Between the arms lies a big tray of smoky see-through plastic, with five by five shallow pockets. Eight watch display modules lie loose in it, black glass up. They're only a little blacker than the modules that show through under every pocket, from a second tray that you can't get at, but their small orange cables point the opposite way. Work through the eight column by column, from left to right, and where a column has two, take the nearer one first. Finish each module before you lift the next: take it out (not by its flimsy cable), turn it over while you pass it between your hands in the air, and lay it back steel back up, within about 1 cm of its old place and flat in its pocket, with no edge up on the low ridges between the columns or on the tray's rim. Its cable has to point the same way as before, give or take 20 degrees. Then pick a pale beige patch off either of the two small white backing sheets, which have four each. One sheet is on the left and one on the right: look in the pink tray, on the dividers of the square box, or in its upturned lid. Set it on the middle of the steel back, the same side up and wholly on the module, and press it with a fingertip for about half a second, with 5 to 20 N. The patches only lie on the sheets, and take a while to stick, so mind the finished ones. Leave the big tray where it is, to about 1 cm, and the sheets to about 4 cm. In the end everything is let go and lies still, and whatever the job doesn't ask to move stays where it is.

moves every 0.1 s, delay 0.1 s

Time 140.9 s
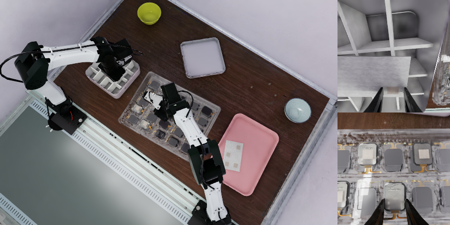C574 R488790341457587525551500586033 L442779373500600500574500433032

R500499501500500501490 L499503501
R500500501500500500493 L499503501
R500500501501500500493 L499503501
R501500501501500500493 L499503501
L499503501
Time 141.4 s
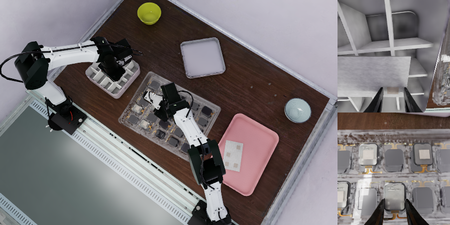C574 R487790341457587525550500586033 L442779373500600500574500433032

L499503501
L499503501
L499503501
L499502501
L499503501
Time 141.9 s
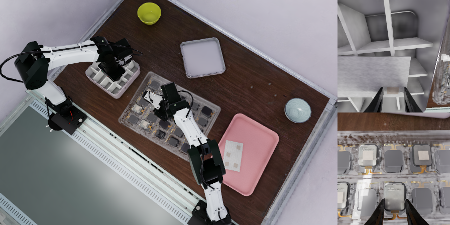C574 R487789341457586526550500586033 L442779373500600499574499432032

L499503501
R501501498 L499503501
R500501498499500500514 L499503501500500500479
R501501498499500500507 L499503501500500500479
R501500499499500500505 L500503500500500500486
